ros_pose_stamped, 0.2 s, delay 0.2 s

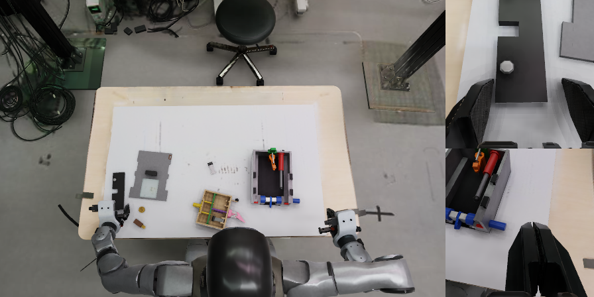R 170 -291 169, 80 13 -58, 18 -98 1, 0. L 212 393 13, 71 0 -71, 5 -100 4, 58. Camera 65 38 1115, 31 -1 -95, -1 -100 1
right_pose: {position: {x: 0.1702, y: -0.2911, z: 0.1692}, orientation: {x: -0.886, y: -0.082, z: -0.455, w: 0.034}}
right_gripper: {position: 0.0000}
left_pose: {position: {x: 0.2119, y: 0.3926, z: 0.0128}, orientation: {x: 0.923, y: 0.029, z: 0.384, w: 0.010}}
left_gripper: {position: 0.0583}

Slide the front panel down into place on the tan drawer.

right_pose: {position: {x: 0.1703, y: -0.2909, z: 0.1694}, orientation: {x: -0.886, y: -0.082, z: -0.455, w: 0.034}}
left_pose: {position: {x: 0.2036, y: 0.4046, z: 0.0131}, orientation: {x: 0.928, y: 0.030, z: 0.371, w: -0.004}}
left_gripper: {position: 0.0598}
